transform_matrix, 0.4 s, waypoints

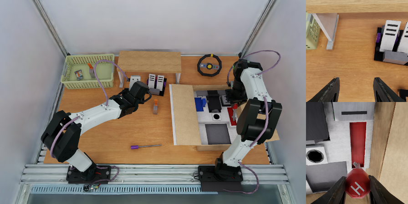R 297 -393 139, -12 -18 -98, 1 -98 18, 26. L 366 100 157, 79 3 -61, 0 -100 -5, 40. Camera -167 3 961, 50 0 -86, 0 -100 0
right matrix: 0.992 0.012 -0.123 0.297 -0.010 -0.984 -0.176 -0.393 -0.123 0.176 -0.977 0.139; gripper: 0.026
left matrix: 0.615 -0.001 0.788 0.366 -0.043 -0.999 0.031 0.100 0.787 -0.053 -0.614 0.157; gripper: 0.040

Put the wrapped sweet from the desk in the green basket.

right matrix: 0.992 0.015 -0.129 0.297 -0.008 -0.984 -0.179 -0.394 -0.130 0.178 -0.975 0.137; gripper: 0.011
left matrix: 0.511 -0.107 0.853 0.303 -0.053 -0.994 -0.093 -0.003 0.858 0.002 -0.514 0.114
